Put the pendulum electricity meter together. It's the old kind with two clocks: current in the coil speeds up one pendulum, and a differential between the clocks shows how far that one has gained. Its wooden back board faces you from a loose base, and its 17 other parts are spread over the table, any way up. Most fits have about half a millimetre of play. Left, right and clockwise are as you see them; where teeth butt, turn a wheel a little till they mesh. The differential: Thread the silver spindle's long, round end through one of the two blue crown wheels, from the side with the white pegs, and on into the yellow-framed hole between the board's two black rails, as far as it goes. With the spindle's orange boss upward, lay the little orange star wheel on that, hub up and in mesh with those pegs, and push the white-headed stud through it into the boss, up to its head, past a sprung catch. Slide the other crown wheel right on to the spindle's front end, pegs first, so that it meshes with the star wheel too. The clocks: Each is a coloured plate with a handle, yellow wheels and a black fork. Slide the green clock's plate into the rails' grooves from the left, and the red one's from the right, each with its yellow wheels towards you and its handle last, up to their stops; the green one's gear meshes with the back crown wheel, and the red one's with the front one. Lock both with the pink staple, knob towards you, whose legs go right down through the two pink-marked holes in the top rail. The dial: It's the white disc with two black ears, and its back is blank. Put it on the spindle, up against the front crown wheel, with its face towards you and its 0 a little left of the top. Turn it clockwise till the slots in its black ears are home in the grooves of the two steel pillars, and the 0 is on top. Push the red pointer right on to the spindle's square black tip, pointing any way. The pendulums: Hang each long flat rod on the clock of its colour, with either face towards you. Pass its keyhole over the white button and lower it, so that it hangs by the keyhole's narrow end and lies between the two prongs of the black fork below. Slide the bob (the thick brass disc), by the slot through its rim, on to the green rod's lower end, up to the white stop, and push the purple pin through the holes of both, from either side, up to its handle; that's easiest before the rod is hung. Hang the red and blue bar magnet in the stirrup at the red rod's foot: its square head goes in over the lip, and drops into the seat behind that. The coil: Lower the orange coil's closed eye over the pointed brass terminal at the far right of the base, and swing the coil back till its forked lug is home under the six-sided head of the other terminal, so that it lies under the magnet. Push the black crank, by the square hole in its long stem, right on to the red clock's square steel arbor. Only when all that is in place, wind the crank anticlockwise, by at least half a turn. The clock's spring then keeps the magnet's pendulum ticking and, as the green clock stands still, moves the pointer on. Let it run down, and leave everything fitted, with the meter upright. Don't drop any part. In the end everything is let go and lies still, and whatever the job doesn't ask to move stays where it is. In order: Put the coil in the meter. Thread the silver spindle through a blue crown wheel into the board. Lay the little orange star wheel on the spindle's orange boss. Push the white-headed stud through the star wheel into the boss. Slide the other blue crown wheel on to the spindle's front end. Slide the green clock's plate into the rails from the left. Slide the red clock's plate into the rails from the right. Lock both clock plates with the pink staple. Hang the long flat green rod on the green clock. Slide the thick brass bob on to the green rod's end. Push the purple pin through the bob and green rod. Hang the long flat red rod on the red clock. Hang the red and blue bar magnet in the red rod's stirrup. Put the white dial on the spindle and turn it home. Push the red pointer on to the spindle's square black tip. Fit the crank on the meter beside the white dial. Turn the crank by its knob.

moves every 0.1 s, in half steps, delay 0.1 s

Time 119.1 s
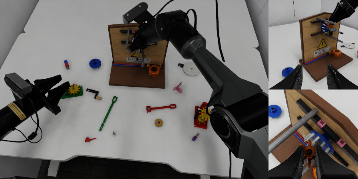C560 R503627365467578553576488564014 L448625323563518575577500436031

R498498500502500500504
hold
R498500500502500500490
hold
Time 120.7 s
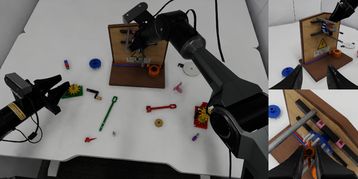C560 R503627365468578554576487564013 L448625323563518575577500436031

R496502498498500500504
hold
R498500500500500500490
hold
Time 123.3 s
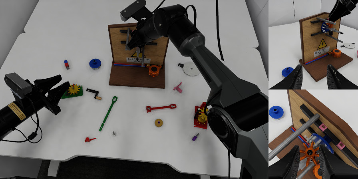C560 R502624365468579553575487565025 L448625323563518575577500436031

R500496502
R500496502
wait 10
R499492492
R498486482
R497476468
R497468458
R502468441492504503500
R508474429485510506500
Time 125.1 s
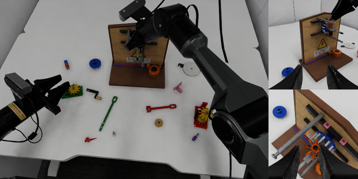C560 R501620360468579553575487565025 L448625323563518575577500436031

R527514413463528512500
R542552403446542518500
R549578396432554519500
R548588390426560520500
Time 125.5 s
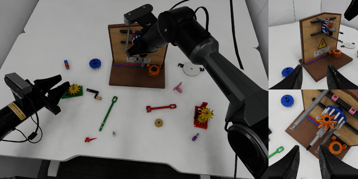C560 R505622347470586542585503553025 L448625323563518575577500436031

R541584393426564520500
R531578394426566522500
R509572400428566522500
R496568406426566522500
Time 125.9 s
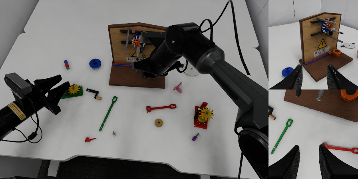C560 R511635331472595516596526515025 L448625323563518575577500436031

R475562416426566522500
R464562423426566522500
R446560431424564520500
R437556436422562521500
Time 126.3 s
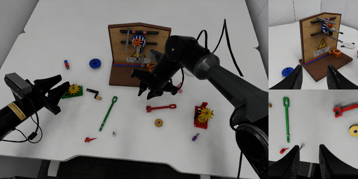C560 R507645319463593493589533468025 L448625323563518575577500436031

R429554441420562519500
R424554444419562517500
R423564442425552512500
R423570440433542511500
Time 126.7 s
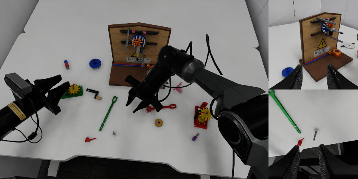C560 R496654311449582473567519429025 L448625323563518575577500436031

R437574442452526507500
R450574447470512503500
R465558459484504502500
R476544468490500501500
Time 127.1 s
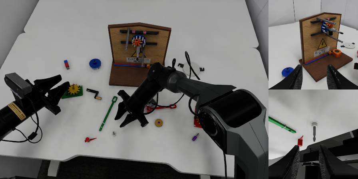C560 R486666303442573462556502417025 L448625323563518575577500436031

R488526479494500503500
R497514486
R499506488
R501504490
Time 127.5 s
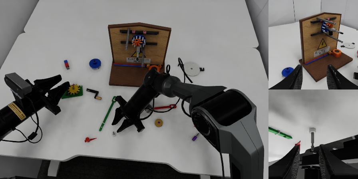C560 R484670301442572461556501417025 L448625323563518575577500436031

R501504490
R501504490
R501502492
R499502494
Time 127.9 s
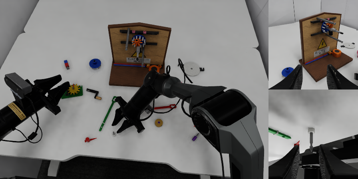C560 R484670300442571461556500417025 L448625323563518575577500436031

hold
hold
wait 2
R493508495500488500500
R487514489500480500500
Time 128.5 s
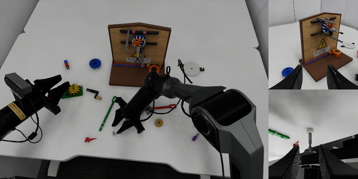C560 R484670299442571460556500417025 L448625323563518575577500436031

R485516488500474500500
R487512489502474500500
R491510491502482500500
R491508493502490500500
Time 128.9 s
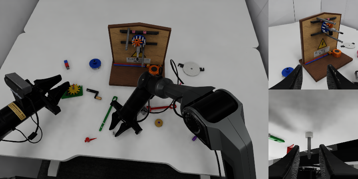C560 R481673297446570453565499424025 L448625323563518575577500436031

R491510495
R491510495
R492506499
R494502503
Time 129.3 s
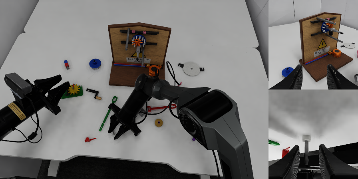C560 R481675296448570451567499426025 L448625323563518575577500436031

R496500504
R497500506
R497500506
R497500506
R496498504
R496498504
R498498504
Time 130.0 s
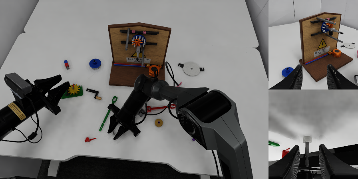C560 R480676296448570452567499426025 L448625323563518575577500436031

hold
hold
hold
hold
R500500500500500498476
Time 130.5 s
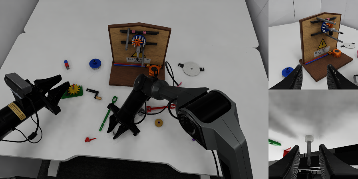C560 R480675296448571452567500426025 L448625323563518575577500436031

R500500500500500498476
R502500500500500500489
hold
hold
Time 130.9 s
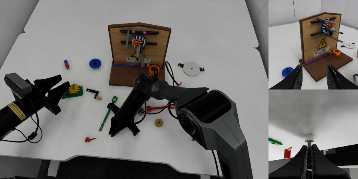C560 R480675296448571452567500426004 L448625323563518575577500436031

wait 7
R500500500500500500517
R500500500500500498518
R500500500500500500513
hold
hold
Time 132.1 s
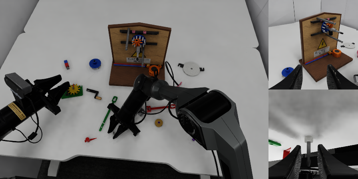C560 R480675296448571452568500426020 L448625323563518575577500436031

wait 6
R507490505
R513482513
R516476514500502500500
R520472516
R518470518
R518470518
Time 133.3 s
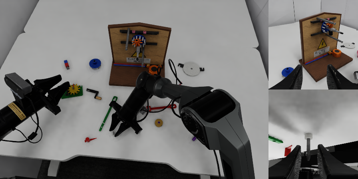C560 R482673298447571453567500426020 L448625323563518575577500436031

R513476513
R509484507
R504490504
R502490504
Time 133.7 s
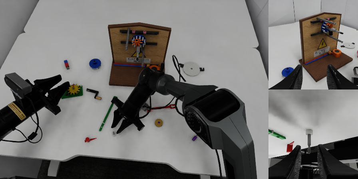C560 R483671299447571453567500426020 L448625323563518575577500436031

R502492504
R502492504
R502494502
R502496502
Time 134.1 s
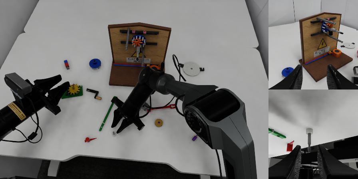C560 R484670300448571452567500426020 L448625323563518575577500436031

hold
hold
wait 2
R500496500500508500500
R502494502500512500500
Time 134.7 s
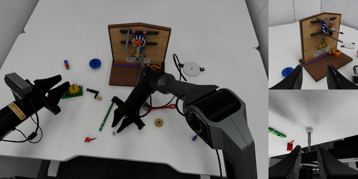C560 R484670300448571452567500426020 L448625323563518575577500436031

R502500500500516500500
R498508498500516500500
R496510498500512500500
R496508500500508500500
